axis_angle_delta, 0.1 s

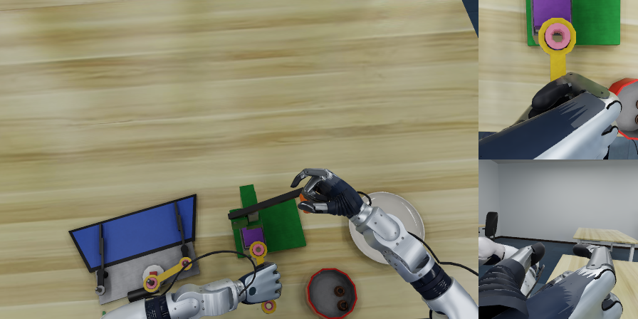R 295 -53 406, -23 94 24, 97 23 5, 27, tips 12 74 136, 13 114 135, -1 78 86, -15 79 84, -29 84 78. L 197 3 119, 28 -4 -96, 10 -99 7, 15, tips -4 85 130, -7 113 131, 4 82 83, 18 84 81, 32 88 73. Camera 71 45 1030, 43 0 -90, -5 -100 -2

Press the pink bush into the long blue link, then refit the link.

right position: -0.1 0.1 0.6; rotation: 0.45 -0.89 0.06 1.1; gripper: 3.0; index: 0.0 -0.1 0.0
left position: 2.2 0.5 0.0; rotation: 0.24 -0.34 0.91 1.8; gripper: 0.0; index: 0.0 0.0 0.0
